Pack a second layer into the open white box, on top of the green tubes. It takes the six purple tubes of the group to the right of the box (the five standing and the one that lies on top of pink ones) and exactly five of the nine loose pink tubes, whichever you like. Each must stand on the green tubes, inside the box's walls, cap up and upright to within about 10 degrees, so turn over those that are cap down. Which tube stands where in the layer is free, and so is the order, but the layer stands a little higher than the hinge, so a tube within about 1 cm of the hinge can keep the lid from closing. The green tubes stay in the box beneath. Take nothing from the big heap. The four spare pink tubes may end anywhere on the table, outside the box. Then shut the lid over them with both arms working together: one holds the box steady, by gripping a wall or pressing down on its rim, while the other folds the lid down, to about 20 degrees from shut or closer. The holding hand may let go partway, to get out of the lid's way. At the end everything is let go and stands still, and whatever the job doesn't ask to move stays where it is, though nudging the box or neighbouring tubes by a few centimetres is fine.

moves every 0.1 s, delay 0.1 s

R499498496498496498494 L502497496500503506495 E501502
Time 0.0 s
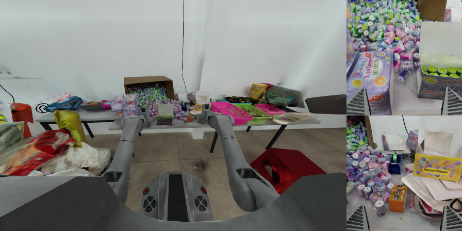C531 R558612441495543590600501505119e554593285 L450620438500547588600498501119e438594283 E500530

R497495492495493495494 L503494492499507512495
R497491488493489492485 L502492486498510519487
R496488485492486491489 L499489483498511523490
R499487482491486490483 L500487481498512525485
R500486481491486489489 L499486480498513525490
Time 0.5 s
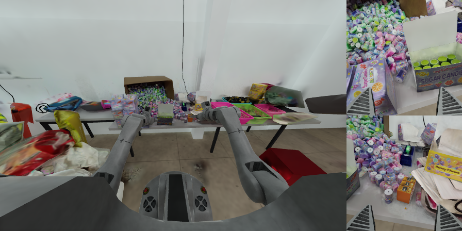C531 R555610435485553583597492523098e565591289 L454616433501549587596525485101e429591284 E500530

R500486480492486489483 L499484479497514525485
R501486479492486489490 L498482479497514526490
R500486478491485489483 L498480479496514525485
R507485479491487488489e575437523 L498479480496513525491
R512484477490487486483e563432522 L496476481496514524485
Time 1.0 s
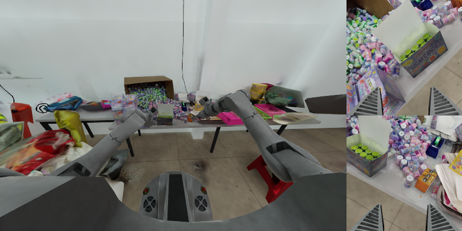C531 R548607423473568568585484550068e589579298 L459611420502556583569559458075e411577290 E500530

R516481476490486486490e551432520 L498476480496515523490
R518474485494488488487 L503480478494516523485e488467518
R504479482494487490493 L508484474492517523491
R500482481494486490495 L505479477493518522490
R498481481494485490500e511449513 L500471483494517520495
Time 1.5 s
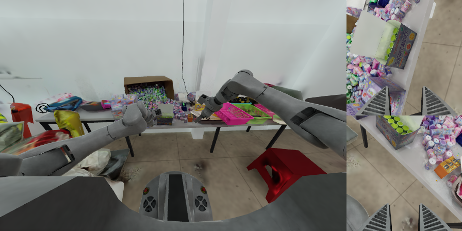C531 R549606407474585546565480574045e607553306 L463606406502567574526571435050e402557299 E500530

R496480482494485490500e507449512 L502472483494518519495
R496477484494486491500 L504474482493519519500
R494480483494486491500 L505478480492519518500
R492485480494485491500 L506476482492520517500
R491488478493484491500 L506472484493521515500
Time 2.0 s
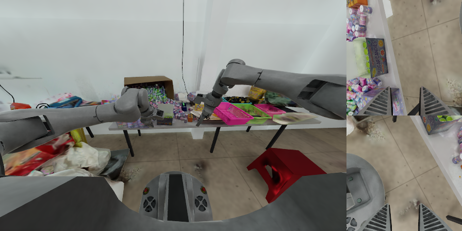C531 R547603393480595525540484590045e609532311 L467602392501580559479558421045e397531304 E500530

R491490477493484490500 L507474483492521514500
R490491477493484490500 L508479481490522513500e503445497
R489493476493484491500e484463510 L509478483490522512500
R491494478493486491500e484464509 L510476485491523510500
R490489482495487492500 L510482480489523510500
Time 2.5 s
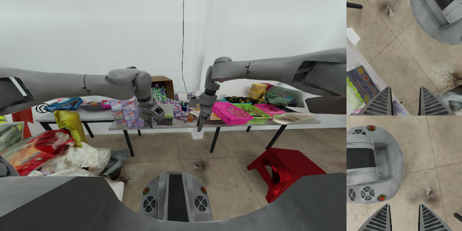C531 R544603379493600506512495599045e603519316 L471596379501591541439533428045e398505304 E500530

R492493486496490494500 L509485479488523509500e516456498
R496497491497493496500 L511483481488524507500
R498499497499497498500e494482501 L512482482488525505500
Re496481499 L510487478487524505500e527466504
R498494505 L509488481488522504500
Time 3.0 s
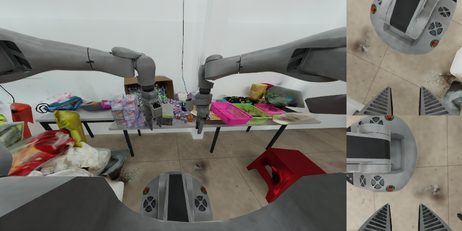C531 R542602372500600499500501600045e598510318 L476592365501599515411508455045e406488304 E500530

R499496503 L510487486490520502500
L506493489492514502500
Re498488498 L504495493495509502500e521485503
Re498488498 L503497497498505501500
R499496504 L503497501
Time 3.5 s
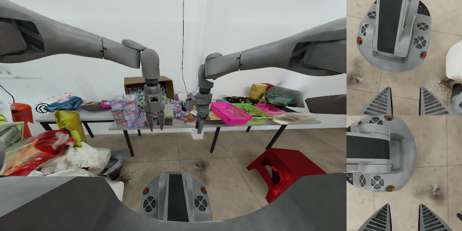C531 R542601373500600499500501600045e597506318 L478589358499600500403499478045e417480307 E500530

L501499501
R502502499 L501499500
hold
hold
hold
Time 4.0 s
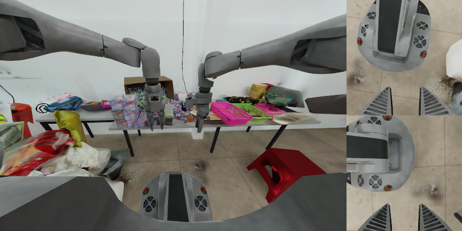C531 R542601373500600500500500600045e597505318 L479588359500600500402500479045e418479307 E500530

B505500500
B510501499
B514501498
B518502497
B520502498
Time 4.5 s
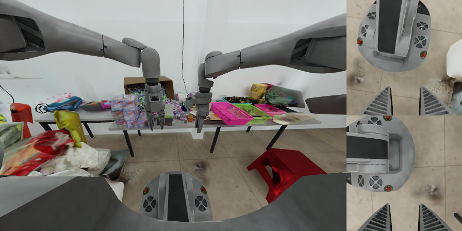C530 R542599375500600500499500600045e597503320 L479587360500600500402500478045e419477308 E500530

B521503498
B522503497
B522503497
B522504497
B522504497
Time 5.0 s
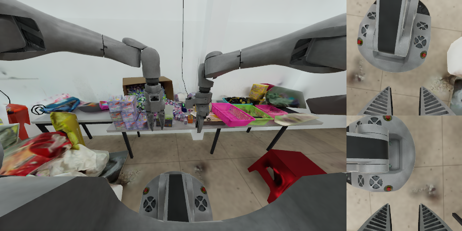C530 R539600374500600500500500600045e595504318 L477588359500600500402500479045e416478307 E500530

B521504497
B521504497
B521504497
B521504497
B522504498
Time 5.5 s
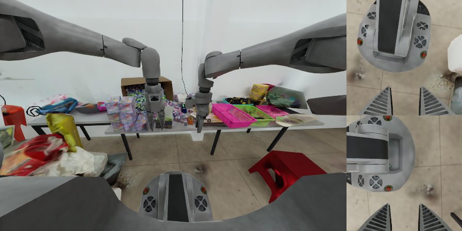C530 R542599371500600500499500600045e598503317 L479587356500600500403500478045e419477303 E500530

B522504498
B522504497
B522504497
B521504497
B521504497
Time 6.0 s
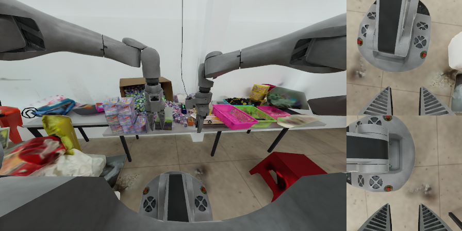C530 R543599378500600500499500600045e599503323 L481587363500600500402500479045e420477311 E500530

B521505497
B521505498
B521505497
B521504497
B522504497
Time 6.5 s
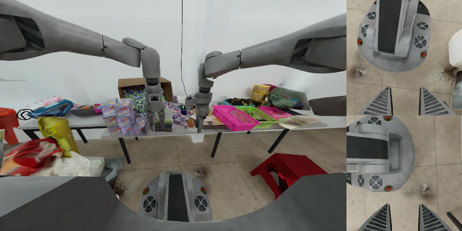C530 R539596376500600500500500600045e595499320 L477583361500600500402500479045e416473310 E500530

B522504497
B522504497
B522504497
B521504498
B521504498
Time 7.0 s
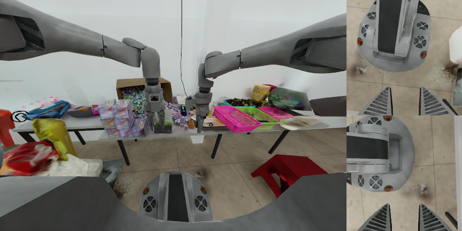C530 R540600374500600500499500600045e595503319 L477587359500600500402500478045e417478307 E500530

B521504497
B521504497
B521504497
B522504497
B522504497
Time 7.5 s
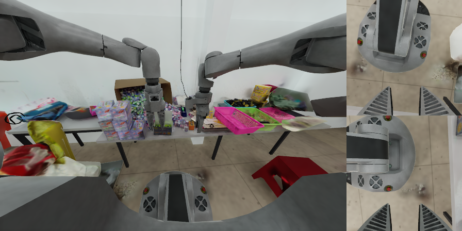C530 R541598374500600500499500600045e597502319 L479586359500600500402500478045e418476307 E500530

B522505497
B522505498
B521505498
B521504497
B521504497
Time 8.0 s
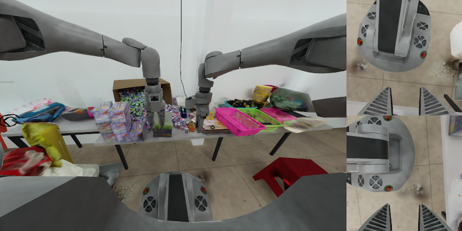C530 R536598378500600500500500600045e592502322 L474586363500600500402500479045e413476312 E500530

B521504497
B521504497
B522504497
B522504497
B522504498
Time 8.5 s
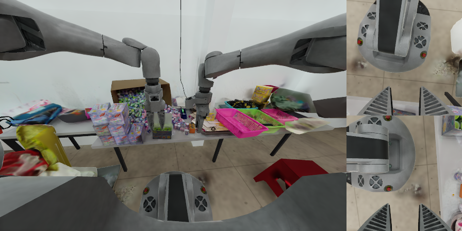C530 R540600376500600500500500600045e595504320 L477588361500600500402500479045e416478309 E500530

B522504498
B521504498
B521504497
B521504497
B521504497
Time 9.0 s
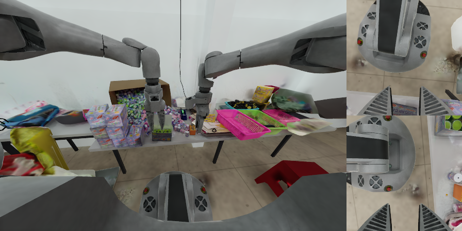C531 R540601377500600500499500600045e596504322 L478588362500600500402500478045e417478310 E500530

B521505497
B521505497
B521505497
B522504497
B522504497
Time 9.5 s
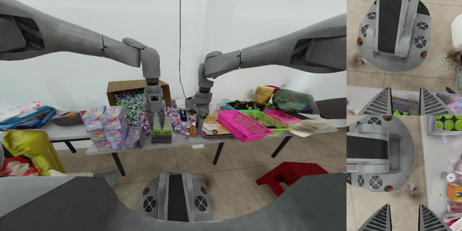C530 R540599377500600500499500600045e596502322 L477586362500600500402500478045e417476310 E500530

B522504498
B522504498
B521504497
B521504497
B521504497
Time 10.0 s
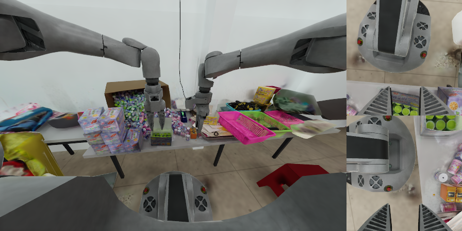C530 R538596373500600500498500600045e595500318 L476584357500600500403500478045e416474304 E500530

B521504497
B521504497
B521504497
B521504497
B521504498
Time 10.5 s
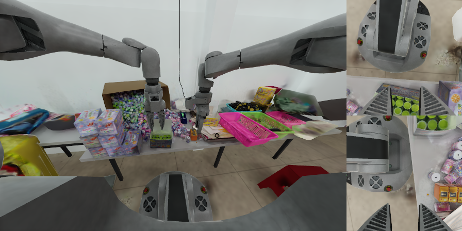C530 R540598375500600500499500600045e595502320 L477586360500600500402500478045e417476308 E500530

B522505497
B522505497
B522505497
B522504497
B521504498
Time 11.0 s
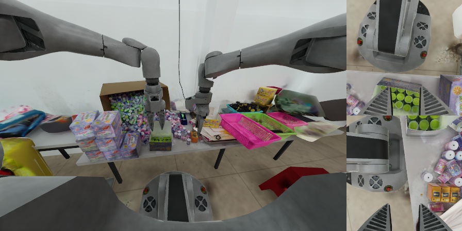C530 R544598378500600500500500600045e599502323 L481586363500600500402500479045e421476311 E500530

B521504498
B521504497
B521504497
B521504497
B521504497
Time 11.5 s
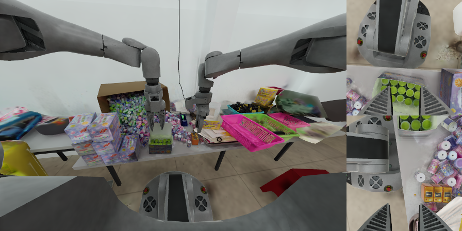C531 R541599374500600500499500600045e597502319 L478586359500600500402500478045e418477307 E500530

B521504497
B521504497
B522504497
B522504498
B522504498
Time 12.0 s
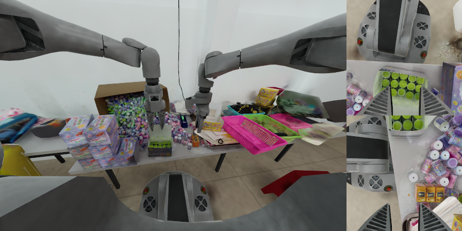C531 R544600375500600500499500600045e600503320 L481587360500600500402500478045e421477308 E500530

B521504497
B521504497
B521504497
B521504497
B521504497
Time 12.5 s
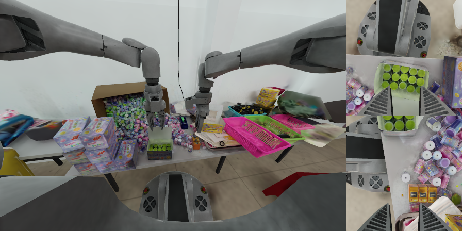C530 R539599373500600500500500600045e594503318 L476587358500600500402500479045e415477306 E500530

B521504497
B521504497
B522504498
B522503498
B522503497
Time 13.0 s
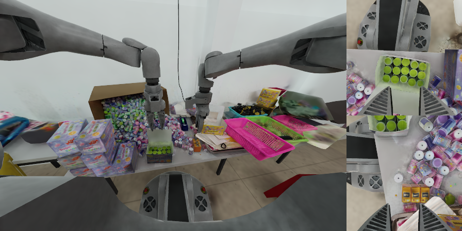C531 R539600372500600500500500600045e595503317 L477587358500600500402500479045e416478306 E500530

B522503497
B521503497
B521503497
B521503497
B521503497
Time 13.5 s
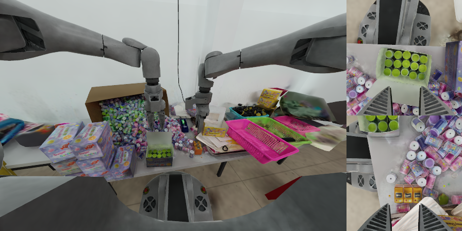C530 R536598373500600500498500600045e593502318 L474586357500600500403500478045e414476304 E500530

B522503497
B522503498
B522502498
B517502498
B511501499
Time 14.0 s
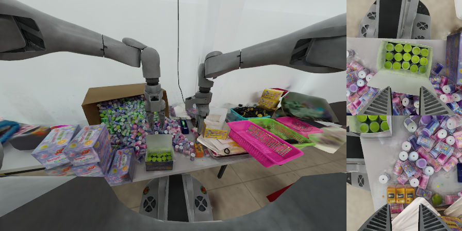C531 R544600370500600500499500600045e600503315 L481587355500600500402500478045e421478303 E500530

B507501499
hold
hold
hold
hold
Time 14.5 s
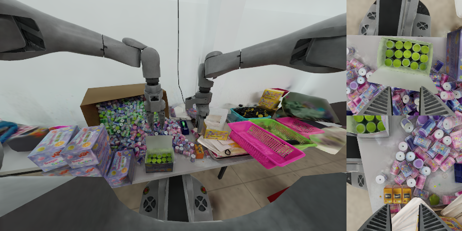C530 R539597373500600500499500600045e595501318 L477584357500600500402500478045e416474305 E500530

hold
R497511492
R494521485500502500500
R493529477499503500494
R494531475499503500494
R495529476
R495529477499503500500e502514501
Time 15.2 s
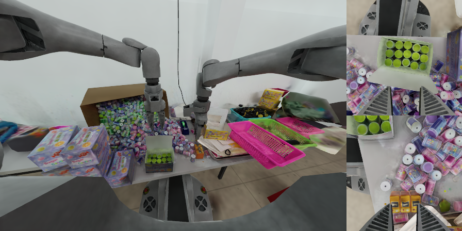C530 R536607365500600501502499600039e596506318 L477584357500600500402500478045e416474305 E500530

R494531477499503500500e500515502
R496530479499502500500
R496530481
R497529484499502500500
R498525486
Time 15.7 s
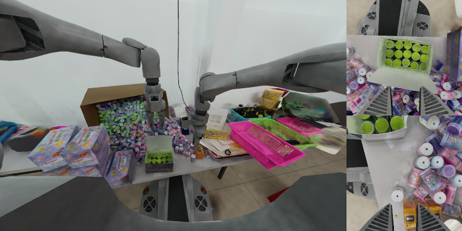C530 R533621357499600501505499600039e597514319 L477584357500600500402500478045e416474305 E500530

R499519489e497500502
R500515493e496493502
R497508503
R498509501
R499510498
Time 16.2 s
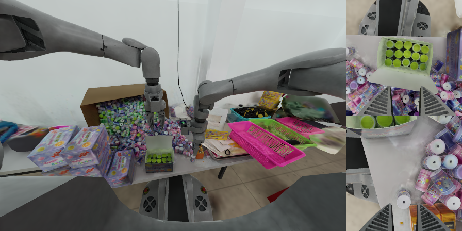C530 R533629354499600501506499600039e596516319 L477584357500600500402500478045e416474305 E500530

R500509497e496494502
R500507497e495490502
R497502504
R498504503
R499507500
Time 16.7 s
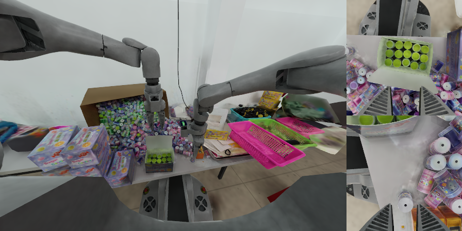C530 R533632353499600500506500600039e595515320 L477584357500600500402500478045e416474305 E500530

R500506498
R500503498e497494502
R500502499e497493502
R498498503
hold
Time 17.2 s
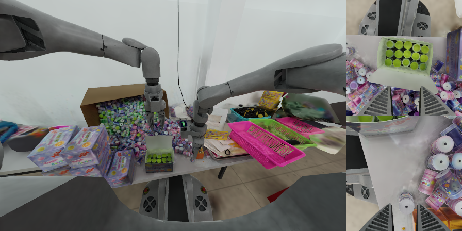C530 R533634353499600500506500600039e594514320 L477584357500600500402500478045e416474305 E500530

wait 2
R500503500
R500505501499501500500
R500505500
R501506499
R501507499e496497502
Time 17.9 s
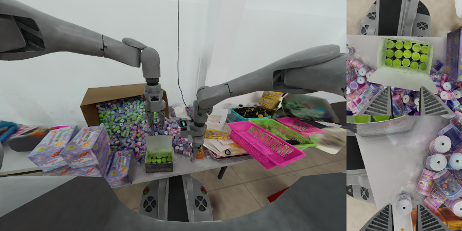C530 R533635354499600500507500600039e594515320 L477584357500600500402500478045e416474305 E500530

R501507500e495496502
R498504503
R499505502
R500507500
R500508499
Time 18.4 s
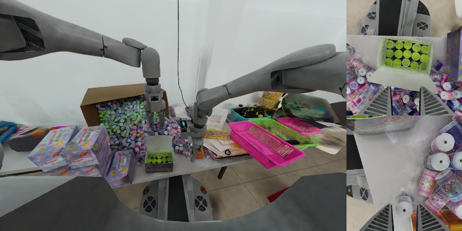C530 R533638354499600499507501600039e593514321 L477584357500600500402500478045e416474305 E500530

R500508500
R501507500
R501506500
R501506501
R501505502e496498502
